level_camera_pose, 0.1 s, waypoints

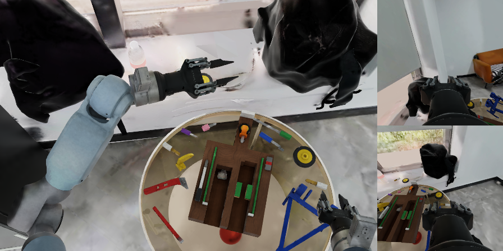R 368 968 227, 15 69 71, 98 0 -21, 42. L 104 781 488, 95 9 29, 27 21 -94, 37. Camera 1232, 0 92 40, 100 0 0
R592742307515569571598500479042 L526695372595509529527521406037

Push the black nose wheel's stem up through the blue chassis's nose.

R586743317516570569598500478041 L528690368598513518513528405036
